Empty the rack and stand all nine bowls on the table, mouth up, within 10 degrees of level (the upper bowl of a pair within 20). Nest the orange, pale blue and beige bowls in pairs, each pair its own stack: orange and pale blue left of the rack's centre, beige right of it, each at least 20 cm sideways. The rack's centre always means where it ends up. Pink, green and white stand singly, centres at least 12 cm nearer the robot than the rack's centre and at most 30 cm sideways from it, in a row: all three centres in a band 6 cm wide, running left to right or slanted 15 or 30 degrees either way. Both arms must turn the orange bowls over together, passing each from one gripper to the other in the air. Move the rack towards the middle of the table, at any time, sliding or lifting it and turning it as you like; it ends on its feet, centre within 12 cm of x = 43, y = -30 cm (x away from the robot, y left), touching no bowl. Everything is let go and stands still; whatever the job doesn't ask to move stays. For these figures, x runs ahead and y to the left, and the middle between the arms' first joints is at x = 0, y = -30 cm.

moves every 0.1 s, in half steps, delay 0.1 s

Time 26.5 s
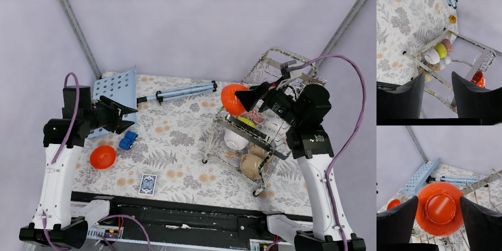C559 R546628364441504580577530556070 L458651354545559567529419551043

R501514504 L578310453551542428500
R501514504 L568306440553544432500
R501512504 L559306429552548436500
R502512502 L544320423549544448500
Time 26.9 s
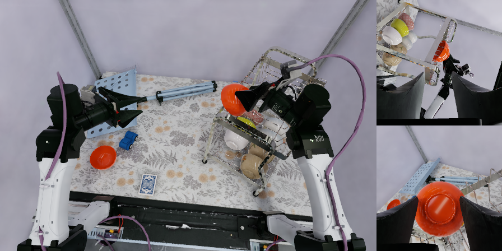C559 R546629364441505581578530555070 L467628349568526569506405530043

R502508502 L534334422546542457500
R500506502 L523372432536534468500
L515394441531528478500
L510440467518516486500
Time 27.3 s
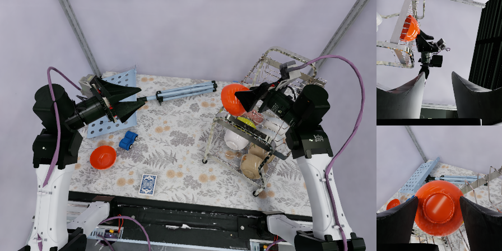C559 R546630364441505581578531555070 L471610342580501560490402516043

L503476490507508495500
L502488496504504499500
L502490496
L503490494504504499500
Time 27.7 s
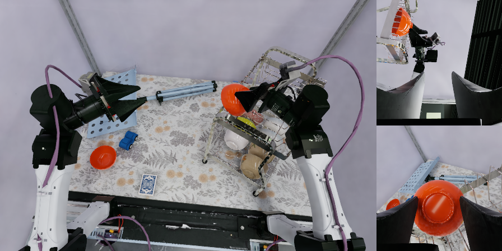C559 R546630364441506581578531554070 L472608340581498558487402514043

L502488496506504499500
L502488496506504499500
L502488496506504499500
L502488496506504499500
L502488496506504499500
L503488494506504499500
L503488494506504499500
L502488496506504499500
L502488496506504499500
L502488496506504499500
R500500498500500500460 L502488496506504499500
R500500498500500500460 L502488496506504499500
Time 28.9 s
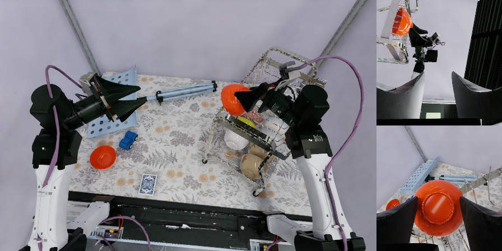C559 R546630364442505581578530555065 L472608340582498558487402515043

R500502498500500500460 L502488496506504499500
R500516500494498499460 L502490496
R498512500494498499460 L500492496
R498510500494498499460 L500492496
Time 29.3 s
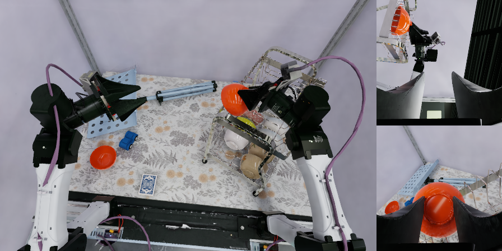C559 R547629364442503581578529555047 L472607340582497556487402513043

R502498496490498499490 L500494498
R505486495486496498490 L500496498
R507466493488496499490 L500496498
R505450489490496499490 L498496498
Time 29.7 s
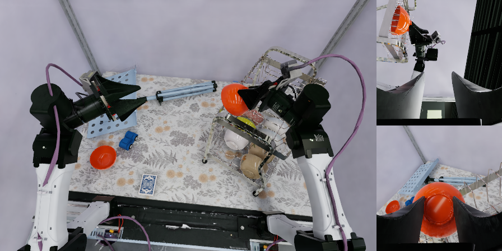C559 R547628365442506581578531554047 L472607340583497556487402513043

R508444487498496500490 L500496498
R508444487 L498496498
R507462493504498500490 L500496498
R504474497 L498496498
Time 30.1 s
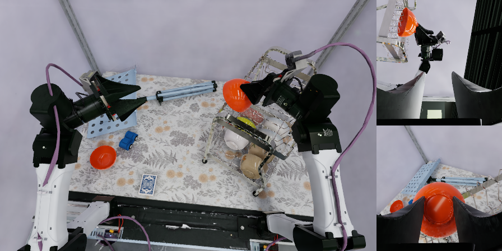C559 R547621364441507581578531554047 L472607340583497556487402513043

R502486496 L500496498
R502486496 L500496498
R502484496 L500496498
R502486496 L500496498
R502486496 L500496500
R502486496 L500496500
R502484496 L498496500
R504484497 L498496500
R502484496 L498496500
R502484496 L500496498
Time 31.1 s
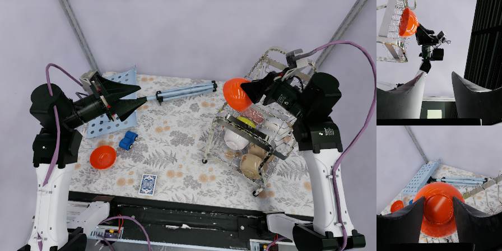C559 R547621364441507581578532554047 L472607340583497556487402513043

R502484496 L500496498
R502484496 L500496498
R502482496 L500496500
R493462495499500510490 L500496500
R483442492494502519490 L500496500
R451406486493498539490
R426384481495496554490 L498496500
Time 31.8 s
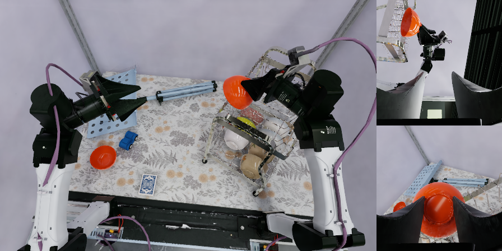C559 R546617364441505581577535554047 L472607340583497556487402513043

R396418477482490564490 L498496500
R385454482469490569490
R387472472463488570490
R390478464463488570490
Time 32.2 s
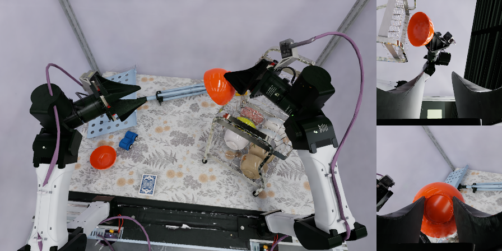C559 R529607359434496575560558555047 L472607340583497556487402513043

R394488460462488566490
R403484454464490564490
R421476454471492557490
R437472456475494551490
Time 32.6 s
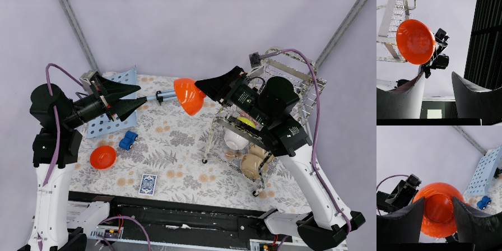C559 R508611352428495569537582544047 L472607340583496556487402513043

R460472467483498542490
R473474472488498533490
R492476485496500520490
R503476490501500510490
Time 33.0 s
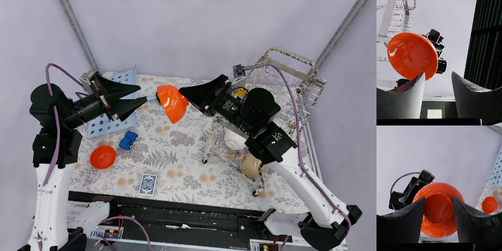C559 R499613347426492567522591535047 L472606340583496556487402513043

R509476495503502506490
R509478495503502506490
R509478495503502506490
R509478495503502506490
R509478495503502506490
R509478495503502506490
R509478495503502504490
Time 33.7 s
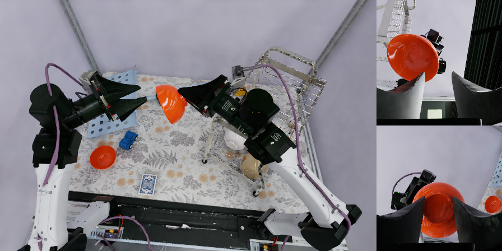C559 R499612347426492567521592534047 L472606340583496556487402512043

R509478495503502504490
R509480495503502504490
R507480493
R507480493
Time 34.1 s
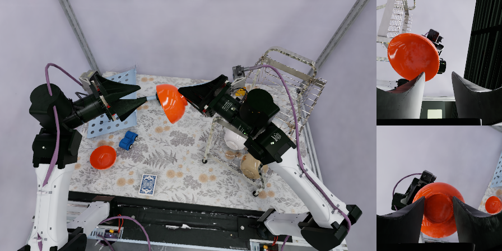C559 R499612347427492568521592534047 L472606340583496556487402512043

R507482493
R505482493
R505482493
R505484495
R505484495
R505484493
R505484493
R505484493
R505484495
R503484494
R503486494
R503486494
R503486494
R503486494
R503486494
R503486494
R502488496
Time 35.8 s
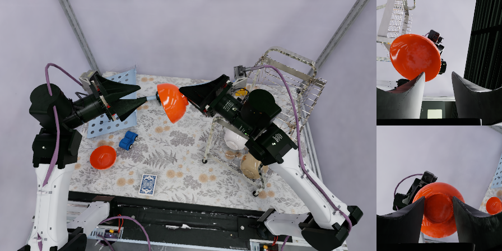C559 R499611347427491568520592534047 L472606340583496556487402512043

R500490498
R500492498
R500492498
R500494498
R500494498
R500494498
R500494498
R500494498
R500494498
R500494498
R500494498
R500494498 L517498510500494500500
R500494498 L535494523500488502500
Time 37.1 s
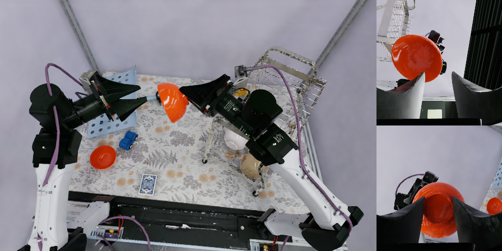C559 R500611347427490568520592534047 L472606340583496556487402512043

R500494498 L552492523500488502500
R500494500 L555494527500488504500
L544504536498486504500
L538506537498488504500
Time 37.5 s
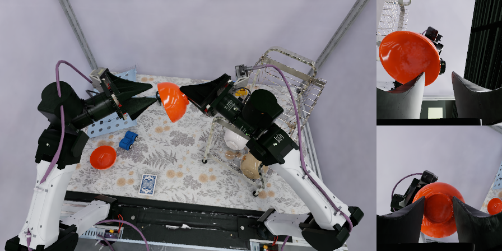C559 R500609346427489568519592535047 L481603339584495554486402511043

R498504502 L534504533498490504500
R498504502 L533502526500492504500
R498504502 L522504517500494504500
R498504502 L509510511498496502500
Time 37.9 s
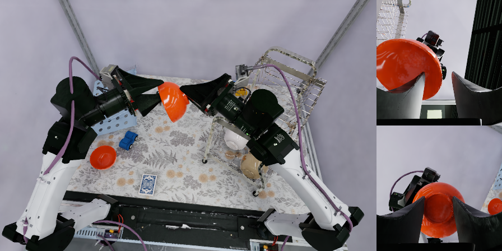C559 R500609346427489568519592535047 L487602341583495555487402512043

R498504502 L500512512498496504460
R498504502 L501512510498498504460
R498504502 L501512510498498504470
L503512508498498504495
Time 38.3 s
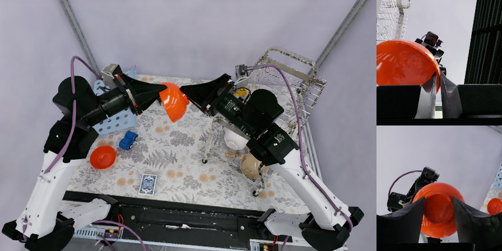C559 R500609346427489568519592535047 L488602341583495556487402511005

L503512506
L503512506
L501512508
L501512508
L501512508
L501512508
L501512508
L503512506
L503512506
L503512506
L501512508
L501512508
L501512508
L503512508
L503512506
R500500500500498500524 L503512506
R500500500500498500524 L501512508
R498502500500498500523 L501512508
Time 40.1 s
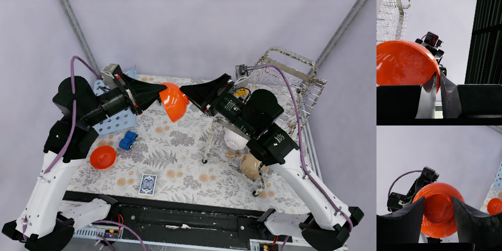C559 R500609346427489568519592535058 L488602342583495556487401511004

R500510502 L501510508
R500516502497500494500 L503508506
R500520504497500494500 L503508506
R500522504495500491500 L503508506
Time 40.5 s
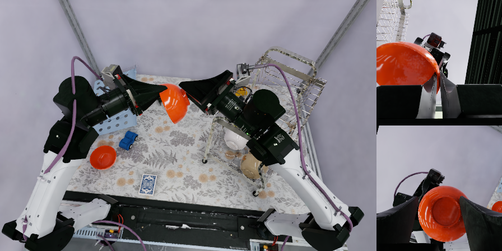C559 R500607346428485567516591537070 L488603342583496556487402512004

R524540499494500483500 L480526496494504503497
R549556494491498475500 L458546485489506505497
R595550496501510462493 L436592494484498518497
R635542497510522449493 L427630503478490531497
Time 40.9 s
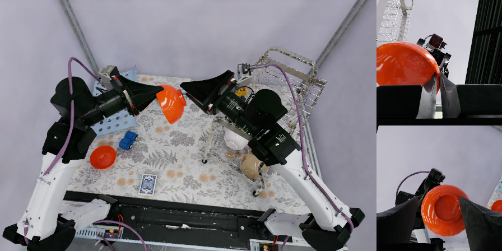C559 R503607346427486567517591537069 L484605342582498558488402514004

R661552498516534434487 L429662519470480547497
R669564499515538425492 L430690542461472558497
R671574499512542419487 L431700548455470567497
R671580499508544416492 L430700546453470573497
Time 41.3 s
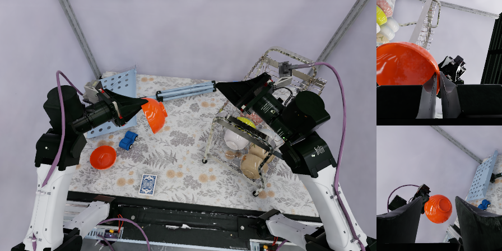C559 R528606347440491580543580542055 L472623345572519567503403524004

R666582495505544416487 L423686539452474575497
R664578490500544417492 L414672529454476577497
R661572486498542419493 L405654518456480577497
R658564482496542419500 L400644510458484577497
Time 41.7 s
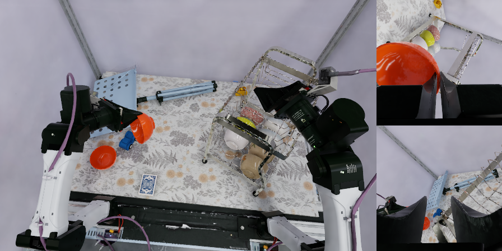C559 R555610347464499593577557530041 L462648352551555566528417547004

R652558477492542422500 L397638505456486577497
R646552474489542424500 L391634502452488579497
R630546474486536434500 L385626500450490576497
R616542474483532443500 L381618499448492576497
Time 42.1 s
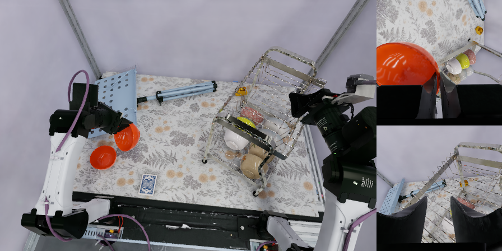C559 R580612345491504600596527507040 L449667355523580555549442565004

R585538478481522457500 L376624488444494576497
R563536482482516469500 L374630478438496577497
R537540495482508484500 L377626487442496573497
R524546505483504494500 L377624497449496570497
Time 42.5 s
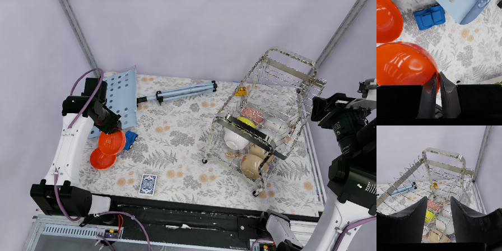C559 R594612343508505600599507492040 L434684357493594534560476576004

R511546507482500500500 L392616494454496561497
R509544505484500500500 L404606494461498552497
R509544505484500500500 L429586487471500539497
R508542503484500500500 L448572481476500527497
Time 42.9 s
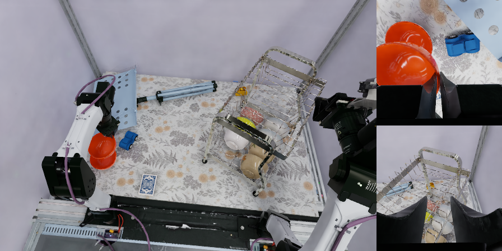C559 R595613343509505599599506491040 L422701359470594515561507579004

R508542503484500500500 L469542478482500516497
R508542503484500500500 L483516474487500510497
R508542503484500500500 L485508472487500508497
R508542503484500500500 L486506470487500508497
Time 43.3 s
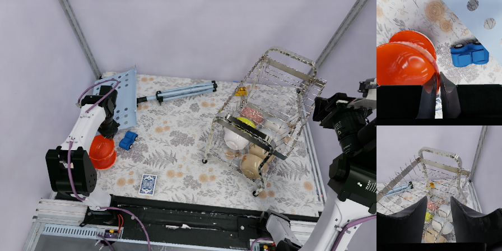C559 R595613343509505599599505491040 L420706360465593513560512579004

R508540503486500502500 L486506470487500508497
R506536501488500502500 L486506470487500508497
R504530500490500503500 L486506470487500508497
R500520500494500501500 L486506470487500508497
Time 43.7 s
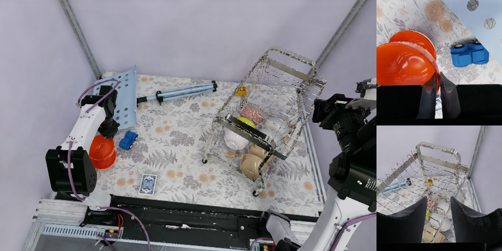C559 R596615343509509599599505490040 L419706360465593513560512579004

R500516500494500501500 L487506472487500506497
R500516500 L489506474487500504497
R500514500 L492506481490500503497
R500514500 L494504485494500503497
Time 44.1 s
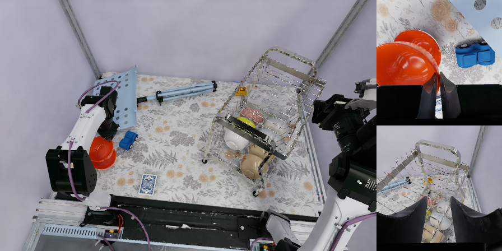C559 R596616343509510599599504490040 L418706358463593510560516579004

R500512500 L495504489494500503497
R500512502 L495504489
R500512502 L495504489
R500512502 L497504492
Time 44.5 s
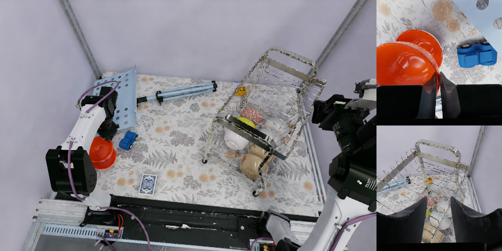C559 R596616343509510599599504490040 L418706357463592509560517578004

R502512500 L497504492
R502512500 L497504492
R502512500 L497504492
R500510502 L497504492
R500510502 L497504492
R500510500 L499504494
R502508500 L499504496
R502508500 L498504498
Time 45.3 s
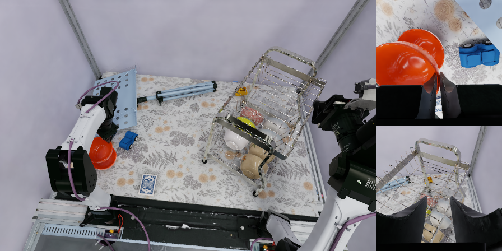C559 R596617343509511599599504490040 L418706356462592508560518578004

R500506500 L498504498
R500506500 L500504498
R500506500 L500504498
R500506500 L500504498
R500506500 L500504498
R500506500 L500504498
R500506500 L500504498
R500506500
R500506500
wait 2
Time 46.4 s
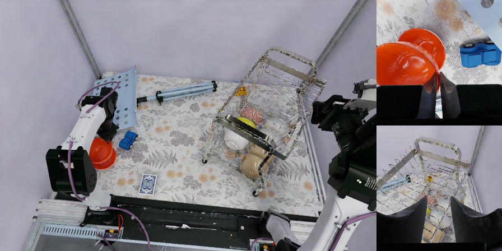C559 R596618343509512599599505490040 L418706356462592507560519578004

hold
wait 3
L497524508502500498497
L492546513504502499497
L492562513
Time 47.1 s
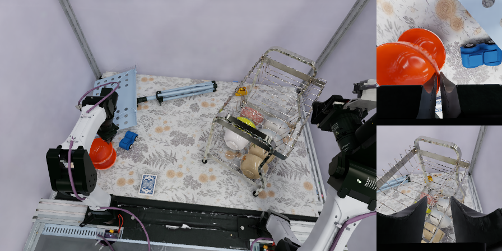C559 R596618343509512599599505490040 L418708355462592506560519578004

L492564517
L495550522508500499497
L497542522508500499497
L497530522508500499497
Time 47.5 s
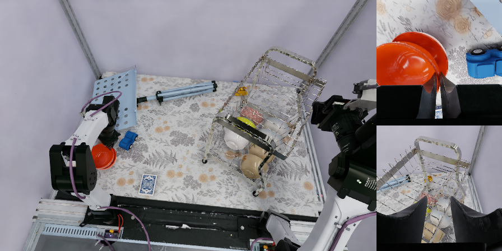C559 R596618343509512599599505490040 L417718354462592504560522577004

L498526516508500499497
L500508512508498499497
L502494512508498499497
L503494510506496497497
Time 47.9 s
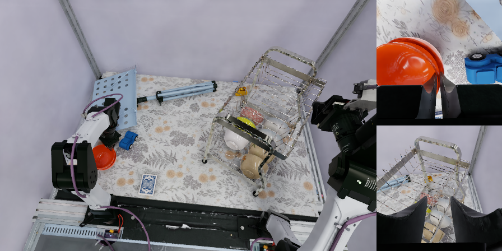C559 R596618343509512599599505490040 L416721355461592505561521577004

L503494510506498497497
L503494510506498497497
L503494510506498497497
L503494510506496497497
L503494510506498497497
L503494508506498497497
L503494510506498497497
L503494510506498497497
L503494510506498497497
L503494508506498497497
L503494510506498497497
L503494508506498497497
L503494510506498497525
L503494508506498497525
L503494508506498497521
L508494513506498497500
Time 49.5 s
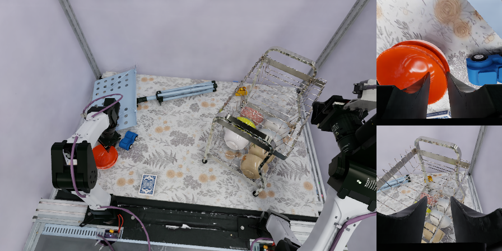C559 R596618343509512599599505490040 L416721354461592504560522577026

L508496513509498495500
L508496513509498495500
L508496513509498495500
L508462503505498495500
L509428495500496496500
L523396495505496493500
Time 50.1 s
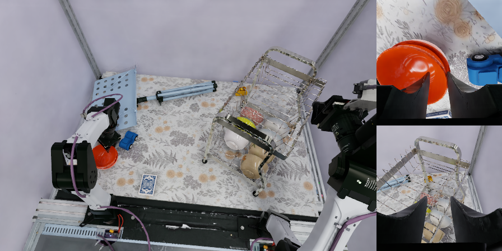C559 R596618343509512599599505490040 L416720354461592504560523576027

L537376497511496489500
L572370489522500483500
L603370483529504477500
L633374481538508471505
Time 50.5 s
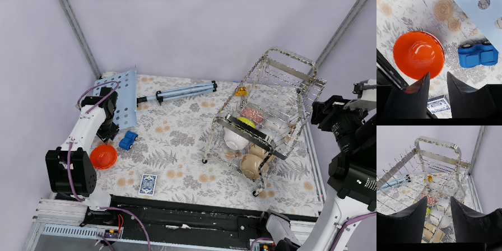C559 R596618343509512599599505490040 L420704356463592511560515578027

L647376482546510468505
L657378489555510461505
L663376500564512456500
L661376498567510452500
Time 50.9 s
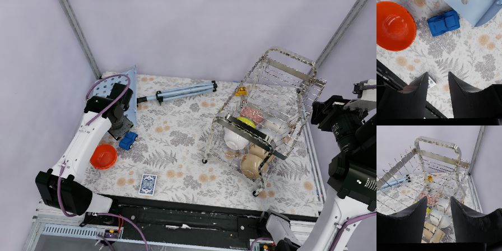C559 R596618343509512599599505490040 L442686355477590536568489572032

L660372498567510450500
L658368492563510445500
L655364489564508443500
L653360485560506439505
